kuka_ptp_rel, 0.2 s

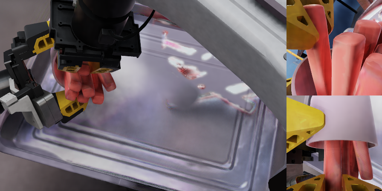R joints 45 118 125 -80 -13 39, 289 115 406, 3 36 -93, 14 -92 -36, 16. L joints 13 97 25 71 78 59, 322 139 357, 42 -91 -1, -47 -21 -86, 84. Camera -2 0 845, 48 7 -87, 3 -100 -6

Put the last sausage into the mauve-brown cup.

R: PTP_REL {A1 -0.11, A2 0.27, A3 0.15, A4 0.15, A5 -0.04, A6 -0.04}
R: GRIP(11.5)
L: GRIP(73.2)
